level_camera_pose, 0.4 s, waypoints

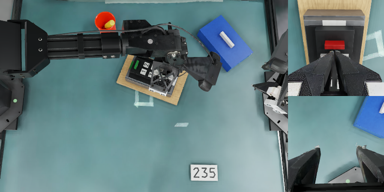R 275 573 169, -38 88 28, 48 -7 87, 45. L 55 679 211, 1 100 0, -36 0 -93, 0. Camera 769, -1 98 21, 100 1 0
R569643292462588528548493587045 L514670303501600500464500407000

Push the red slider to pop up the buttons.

L515670302503600498465499407000
